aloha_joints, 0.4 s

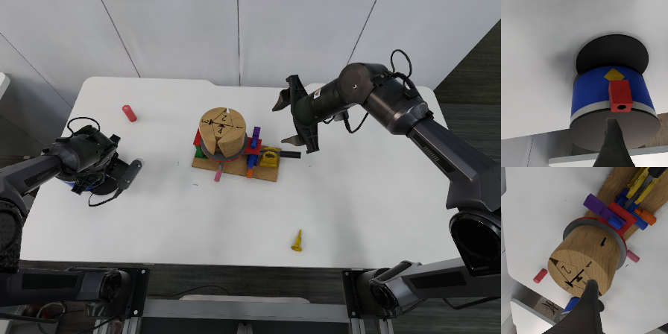R joints 25 93 -80 18 56 86, 341 -83 278, 26 46 -85, -87 -28 -41, 71. L joints -2 90 -42 42 43 79, 283 398 145, 20 45 -87, -93 37 -2, 47. Camera -12 3 765, 44 -2 -90, 0 -100 2
[-0.032, 1.566, -0.739, 0.741, 0.748, 1.373, 0.48, 0.444, 1.616, -1.398, 0.307, 0.984, 1.506, 0.71]

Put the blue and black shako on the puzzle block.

[-0.025, 1.611, -0.750, 0.765, 0.733, 1.364, 0.46, 0.444, 1.616, -1.398, 0.307, 0.984, 1.506, 0.71]
